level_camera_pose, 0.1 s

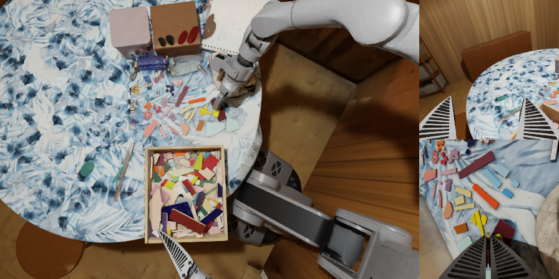R 28 924 246, -36 83 -42, 53 55 64, 4. L -148 561 -208, -83 37 42, 53 30 79, 119. Camera 954, 0 99 12, 100 0 0
R507731311464583458553555564004 L463640198417537542553530579119

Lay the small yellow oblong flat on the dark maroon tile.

R508731311465584458553555564000
